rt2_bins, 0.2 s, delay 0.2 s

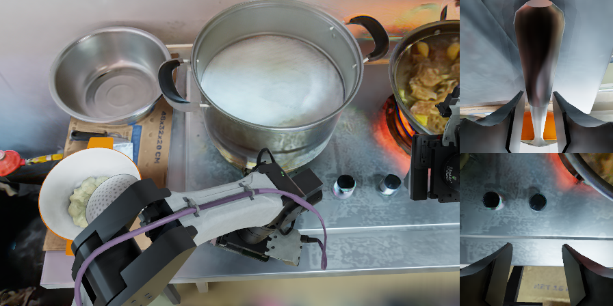R 253 -335 179, 64 1 -77, 1 -100 0, 59. L 221 17 28, 7 26 -96, -95 30 1, 33. Camera -30 3 803, 49 -1 -87, -4 -100 -1

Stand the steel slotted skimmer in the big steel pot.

0 128 128 128 128 128 128 80 128 128 127 128 128 128 255
